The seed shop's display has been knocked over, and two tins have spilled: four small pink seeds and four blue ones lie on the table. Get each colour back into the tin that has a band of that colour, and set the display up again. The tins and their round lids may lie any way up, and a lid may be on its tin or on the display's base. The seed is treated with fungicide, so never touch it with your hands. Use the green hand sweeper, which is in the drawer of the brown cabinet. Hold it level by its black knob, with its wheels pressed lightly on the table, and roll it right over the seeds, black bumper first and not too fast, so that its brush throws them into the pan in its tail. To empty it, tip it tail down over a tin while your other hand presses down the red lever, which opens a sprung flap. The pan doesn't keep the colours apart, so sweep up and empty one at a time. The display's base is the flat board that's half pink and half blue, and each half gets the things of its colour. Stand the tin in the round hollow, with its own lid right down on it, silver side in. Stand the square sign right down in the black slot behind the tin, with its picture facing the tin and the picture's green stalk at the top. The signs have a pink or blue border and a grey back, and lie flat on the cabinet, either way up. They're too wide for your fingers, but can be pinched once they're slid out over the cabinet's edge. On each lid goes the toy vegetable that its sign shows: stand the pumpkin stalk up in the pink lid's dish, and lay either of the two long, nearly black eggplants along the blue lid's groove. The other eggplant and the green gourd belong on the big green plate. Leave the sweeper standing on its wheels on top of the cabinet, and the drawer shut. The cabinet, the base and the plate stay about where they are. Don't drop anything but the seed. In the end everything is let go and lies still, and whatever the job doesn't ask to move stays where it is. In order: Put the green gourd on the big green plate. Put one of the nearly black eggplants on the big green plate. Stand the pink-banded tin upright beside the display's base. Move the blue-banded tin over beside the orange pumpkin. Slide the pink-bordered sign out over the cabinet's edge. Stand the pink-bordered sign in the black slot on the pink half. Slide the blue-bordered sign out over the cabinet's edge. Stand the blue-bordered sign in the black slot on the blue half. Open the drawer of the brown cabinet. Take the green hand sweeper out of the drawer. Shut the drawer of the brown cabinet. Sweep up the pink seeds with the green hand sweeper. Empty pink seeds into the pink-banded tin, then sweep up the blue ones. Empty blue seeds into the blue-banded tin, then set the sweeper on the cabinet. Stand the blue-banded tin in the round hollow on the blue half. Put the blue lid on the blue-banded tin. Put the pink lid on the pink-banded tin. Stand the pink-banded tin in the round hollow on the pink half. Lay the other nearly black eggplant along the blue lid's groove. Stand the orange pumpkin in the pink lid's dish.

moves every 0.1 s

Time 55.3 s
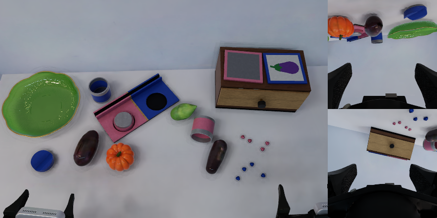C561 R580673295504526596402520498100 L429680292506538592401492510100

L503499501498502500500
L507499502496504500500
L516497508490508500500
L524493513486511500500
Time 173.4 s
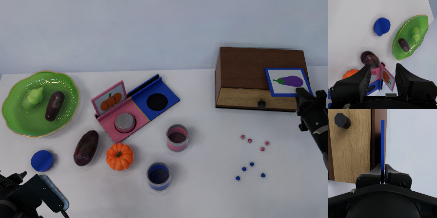C561 R591679361488519597500402519005 L419670296489577562444443560038

R499504500497500498500
R499504500
R499504500
R499504500
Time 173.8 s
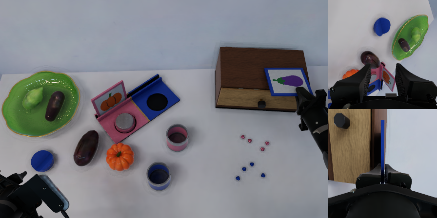C561 R591679361488519597500402519005 L419670296489577562444443560038

R499504500
R499503499
R500503499
R500503499
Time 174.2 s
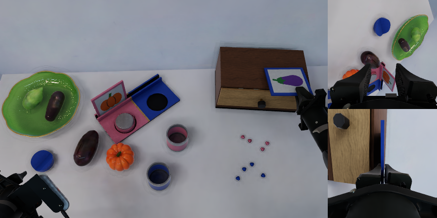C561 R591679361488520597499402520005 L419670296489577562444443560038

R500503499
R500503499
R500503499
R500503499
R500503499
R500503499
R500503499
R500499499 L506499504499499496500
R500495499 L512497507499499493500
R501491498 L527493517496498484500
R501487498 L539490525494497477500
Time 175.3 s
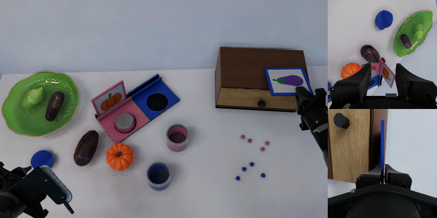C561 R591678361488522597498402521005 L424668300496579561438450560038

R502477494 L553487532491494471500
R502467491 L562485536489492468500
R502466491503500502496 L566485537487490468500
R502465494505500504496 L567485537486489469500
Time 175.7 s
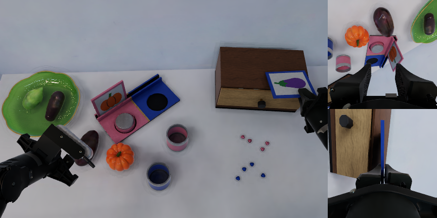C561 R591675357489529595494404529005 L443663314519582554421480558038

R501468498508500505496 L567485536485488470500
R501471501509500505496 L567486535484487471500
R500472503510500505496 L567485534484487473505
R500473503510500505496 L568485534484486474505
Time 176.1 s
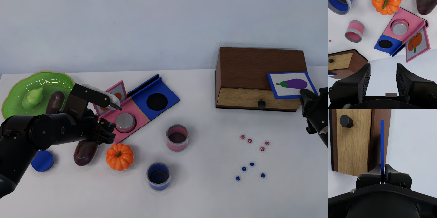C561 R592675356489530595494405530005 L465659328538581545412515546041

R500473504510500505496 L568485534484486474500
R500473504510500505496 L568485533484485475500
R493473505510500506496 L568485533484485475500
R486476506510500507496 L568485532484486475500
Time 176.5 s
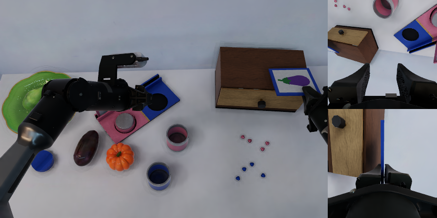C561 R592671357489525596499403525005 L488654342552574542415546525042

R472480507511501511496 L568486531484487475500
R459483507511501515496 L569486531485487475500
R447485506511503520496 L567489528487489477500
R441485505511504524496 L565491526489490478500
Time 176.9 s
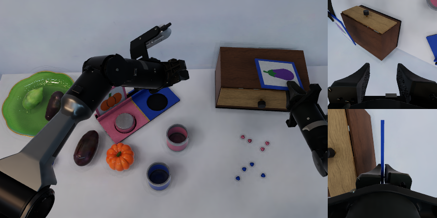C561 R577667359488515598517403517005 L510651355565565540428569505042

R438486503510506526496 L556494521492493482500
R439488502509507526496 L547495516495495486500
R444494500506508525496 L533496509497497491500
R449500498504509524496 L523496505499498494500
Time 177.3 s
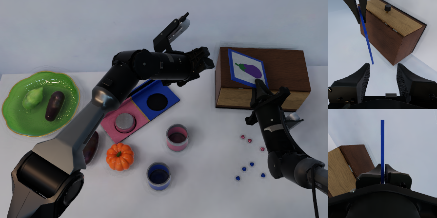C561 R555665358492507599545411510005 L525652361571558540438578496042

R459500499502509520496 L513495501500499496500
R466499499502508517496 L507495500
R477499500502506512496 L503495499
R485499500502504508496 L503495498
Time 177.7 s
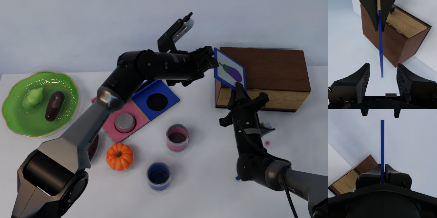C561 R543666357498507600561421507005 L527652361572557541439579496042

R492498501502503504496 L503495498
R496497501503502502496 L502495498
R497496502503501501496 L502496498
R498496502 L501496499
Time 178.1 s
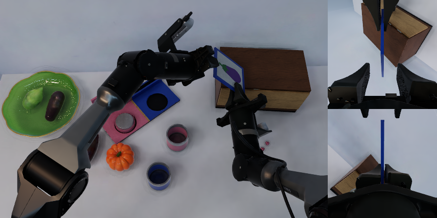C561 R543666357501507600563423505005 L527652362572556541440580496042

R497496502 L500497499
R497497502 L501497499
R497497501 L500497499
R498498501 L500498499
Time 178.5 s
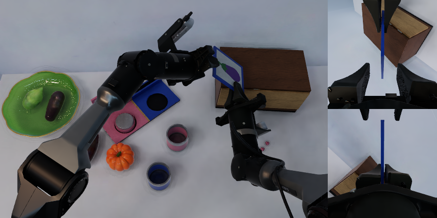C561 R542666357501506600563423504005 L527652362572556541440580496042

L500498499
L500498499
L500498499
hold
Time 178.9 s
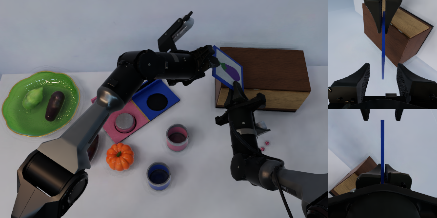C561 R542666357501505600563423504005 L528651361572556541440580496042

hold
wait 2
L503503503
L505506507
L510509510
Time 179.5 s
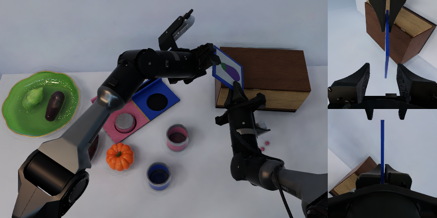C561 R542665357501505600563423504005 L529650362573554542442581497042

L512516512499500502500
L514521511499501503500
L514522509498501503500
L512521507498501503500
